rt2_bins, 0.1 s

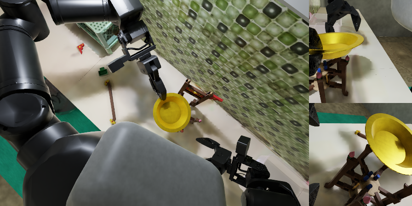R 207 -112 148, -21 79 -57, 79 -21 -58, 92. L 271 93 226, -29 -79 -54, 3 56 -83, 6. Camera 160 37 851, 11 10 -99, 67 -74 0

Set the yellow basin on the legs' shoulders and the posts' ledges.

0 128 128 128 128 128 128 0 133 121 122 121 121 123 255
